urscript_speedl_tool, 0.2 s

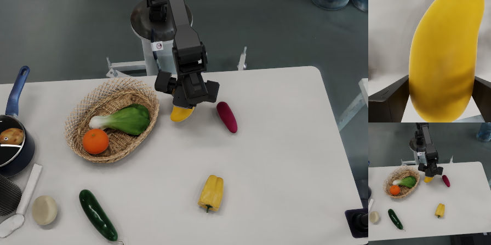R 6 914 561, -1 100 4, -97 -2 23, 60. Camera 964, 0 89 46, 100 0 0

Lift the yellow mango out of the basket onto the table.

speedl(in_tool([-0.003, 0.002, 0.020, 0.00, 0.00, 0.00]), a=5)
rq_move(95)
